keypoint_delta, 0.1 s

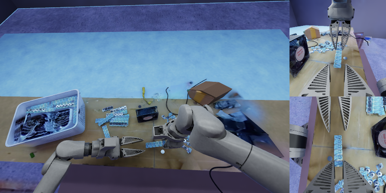R 70 699 154, -18 98 -1, -6 0 100, 25. L -50 710 142, 90 41 13, 15 -2 -99, 45. Camera 759, -4 85 53, 100 4 0

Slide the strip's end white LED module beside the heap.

R504501499498500524501500475 L512505508498502481505501491
